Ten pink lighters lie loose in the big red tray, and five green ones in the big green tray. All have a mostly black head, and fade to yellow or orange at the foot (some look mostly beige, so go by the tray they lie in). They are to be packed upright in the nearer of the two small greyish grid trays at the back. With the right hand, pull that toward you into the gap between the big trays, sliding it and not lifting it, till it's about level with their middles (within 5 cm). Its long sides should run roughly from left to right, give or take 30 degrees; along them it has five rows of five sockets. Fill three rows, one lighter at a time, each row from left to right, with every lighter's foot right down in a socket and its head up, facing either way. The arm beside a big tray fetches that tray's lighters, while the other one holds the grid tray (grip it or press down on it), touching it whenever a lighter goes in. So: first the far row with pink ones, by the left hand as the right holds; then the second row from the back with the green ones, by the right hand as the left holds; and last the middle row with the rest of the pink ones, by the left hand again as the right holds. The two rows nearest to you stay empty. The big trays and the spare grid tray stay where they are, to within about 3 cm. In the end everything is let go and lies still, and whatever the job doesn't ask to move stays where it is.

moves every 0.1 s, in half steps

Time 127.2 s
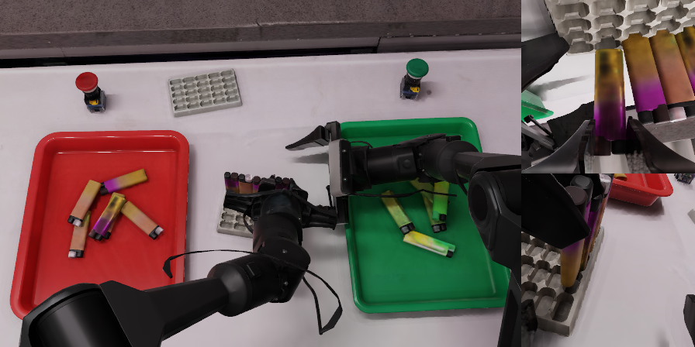C565 R514709345412546507495476597100 L511696338505563577403486518022

R506510498
R506510498
R506510498
R506510498
R506510498
R506510498
R506510498 L498504500
R506510498 L498506502
R506510498 L498510502
R506510498 L498510502
R506510498 L498510500
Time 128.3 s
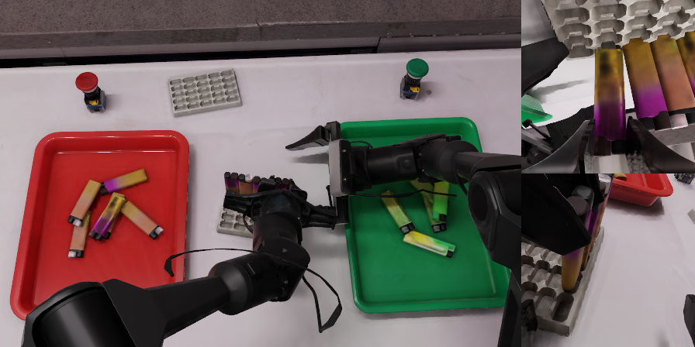C565 R514709345412546507495476597100 L511697338505564577402486517022

R506510498 L498510500
R506510498 L500508500
R506510498 L504508498
R506510498 L506508496
R506510498 L510508497
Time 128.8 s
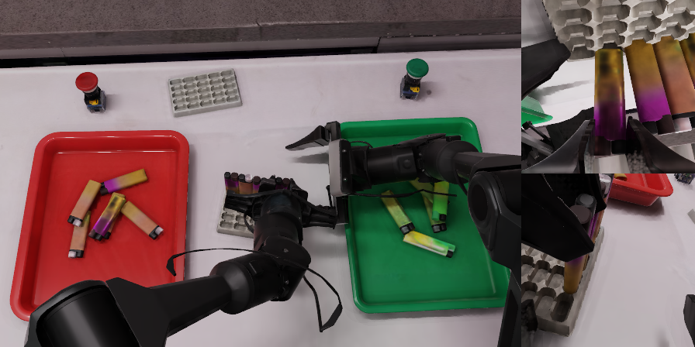C565 R514709345412546507495476597100 L511698339505563577402486517022

R506510498 L508506496
R506510498 L508502494
R506510498 L506500494
R506510498 L504500496
R506510498 L502504496
R506510498 L500506496
R506510498 L498508496
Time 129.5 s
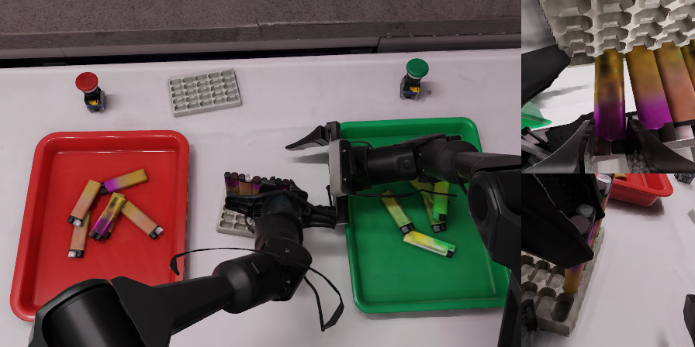C565 R514709345412546507495476597100 L511699339504564577402486516022

R506510498 L498510496
R506510498 L498506498
R506510498 L496504498
R506510498 L498502498
R506510498 L500502496
R506510498 L500504496
R506510498 L500504496
R506510498 L500504496
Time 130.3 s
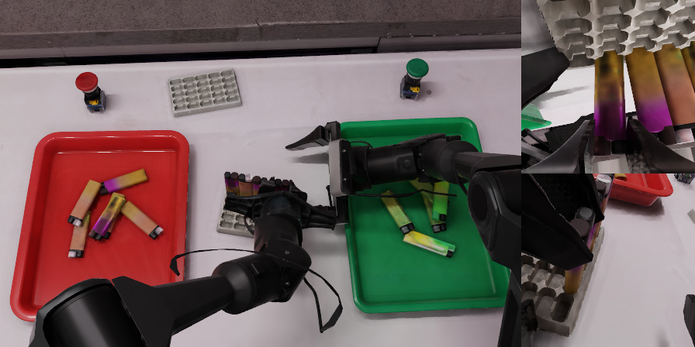C565 R514709345412546507495476597100 L511700339504563577402486517022

R506510498 L500502496
R506510498 L500502496
R506510498 L498504498
R506510498
R506510498
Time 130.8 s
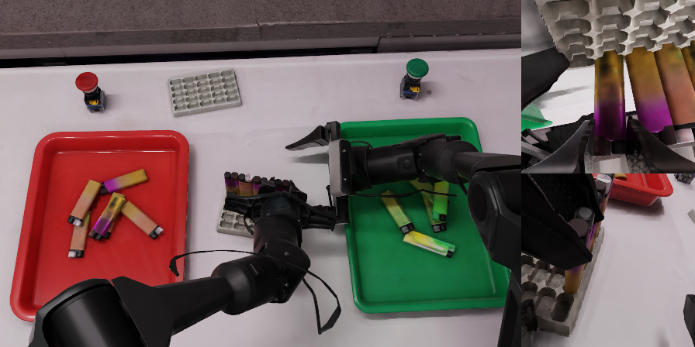C565 R514709345412546507495476597100 L511700339505563578403486517022

R506510498
R506510498
R506510498
R506510498 L500502498500500500514
R506510498 L500502498500500500508
R506510498 L498500500500498500505
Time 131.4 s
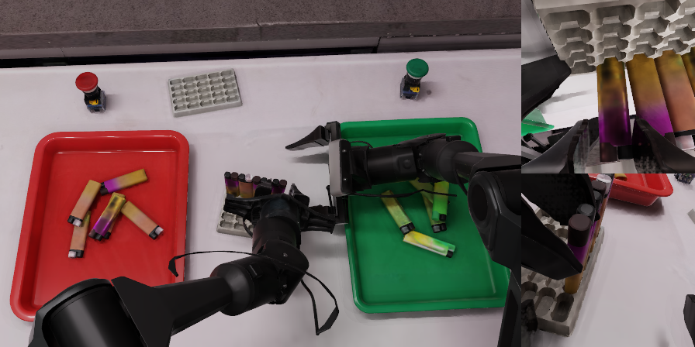C565 R514709345412546507495476597100 L511701338505564577403486518031

R506510498 L498494504
R506510498 L500494504
R506510498 L498494504
R506510498 L496484496
R506510498 L493476486
R506510498 L493466474
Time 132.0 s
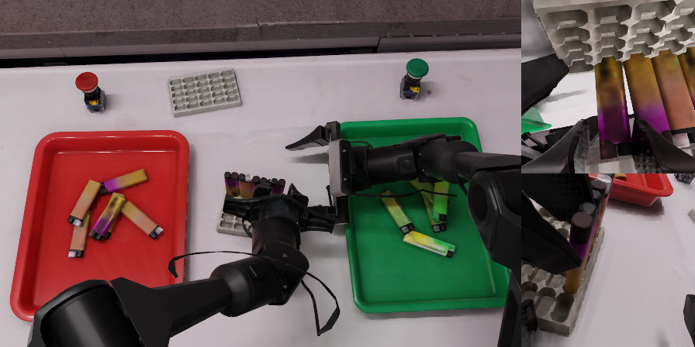C565 R514709345412546507495476597100 L511700337504564577402487517030

R506510498 L496458464
R506510498 L494456456
R506510498 L493456450
R506510498 L486462457499498488500
R506510498 L482468467495494474500
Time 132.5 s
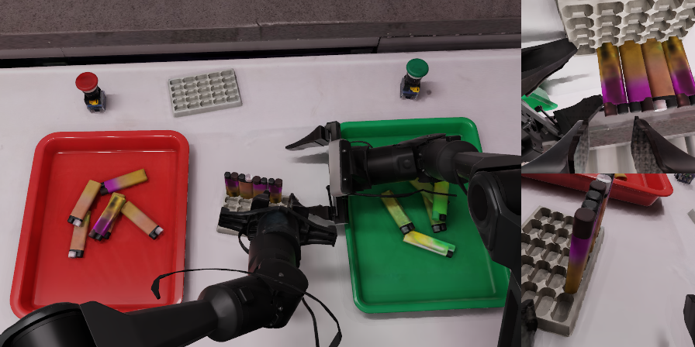C565 R514709345412546507495476597100 L509691330506563577402490515030

R506510498 L475478481492488462500
R506510498 L479486487490486455500
R506510498 L474492493488484455500
R506510498 L470494494488484455500
R506510498 L466496494486482455500
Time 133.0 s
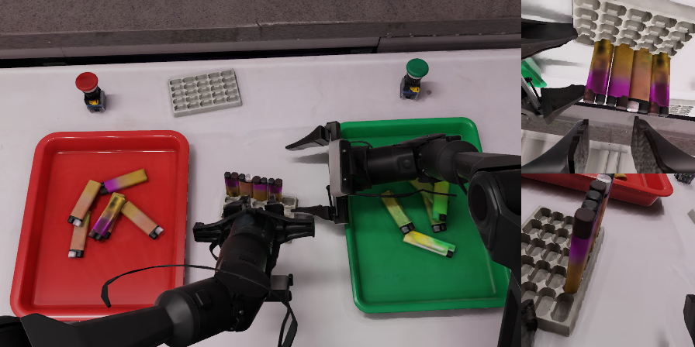C565 R514709345412546507495476597100 L504688327513565575401516503030

R506510498 L462496494486482455500
R506510498 L460500494484480457500
R506510498 L458502494484480457500
R506510498 L456504494484478459500
R506510498 L454506494482476459500
